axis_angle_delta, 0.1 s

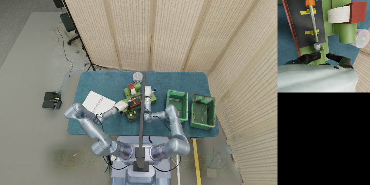R 527 -17 177, 33 10 -94, 89 29 34, 12, tips 1 106 101, -20 121 130, -26 79 87, -42 75 79, -59 69 78. L 339 143 164, -16 -24 -96, 72 -69 6, 44, tips 4 86 123, 21 126 146, 30 69 105, 44 68 91, 58 62 77. Camera -152 -7 1407, 48 3 -88, 3 -100 -2

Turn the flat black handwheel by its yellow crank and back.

right position: 1.1 -2.6 0.8; rotation: 0.01 0.01 -1.00 3.0; gripper: 1.0; thumb: 0.0 0.0 0.1; index: 0.0 0.1 0.0
left position: 0.4 -1.8 -0.5; rotation: 0.34 -0.36 -0.87 9.8; gripper: 4.4; index: 0.0 0.0 0.0; middle: 0.0 0.0 0.0; little: 0.0 0.0 0.0
